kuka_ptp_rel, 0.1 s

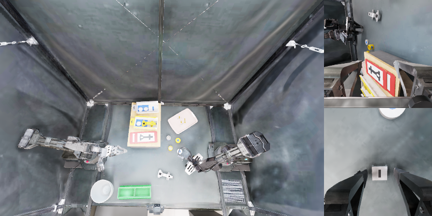R joints 23 -6 55 -24 37 84, -50 -223 15, 18 18 -97, 73 -68 1, 41. L joints -5 -59 70 14 25 73, -6 222 179, 0 -81 -58, 0 58 -81, 62. Camera -164 1 1135, 44 -2 -90, 1 -100 3

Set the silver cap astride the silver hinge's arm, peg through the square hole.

R: PTP_REL {A1 -0.05, A2 0.07, A3 0.01, A4 -0.04, A5 0.02, A6 0.10}
R: GRIP(37.2)
L: GRIP(62.4)
